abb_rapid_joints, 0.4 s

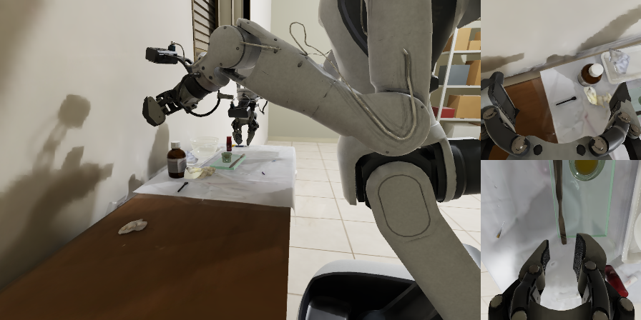R joints -46 -58 39 -97 -37 -41 84, 376 -87 59, 0 30 -95, 100 -2 -1, 31. L joints 89 -85 -94 -127 77 -7 -64, 458 242 194, 81 -13 -57, -14 -99 3, 121. Camera 54 818 279, 33 -90 -28, -94 -34 0
T_ROB_R: MoveAbsJ [-46.0,-58.2,39.3,-97.5,-37.3,-41.0,84.2], vmax, fine, tool0;
T_ROB_R: g_MoveTo 30.7;
T_ROB_L: MoveAbsJ [88.7,-85.4,-94.0,-126.6,77.2,-7.2,-64.1], vmax, fine, tool0;
T_ROB_L: g_MoveTo 120.6;

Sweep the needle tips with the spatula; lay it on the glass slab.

T_ROB_R: MoveAbsJ [-41.8,-58.7,33.6,-93.1,-36.4,-43.5,82.6], vmax, fine, tool0;
T_ROB_R: g_MoveTo 29.7;
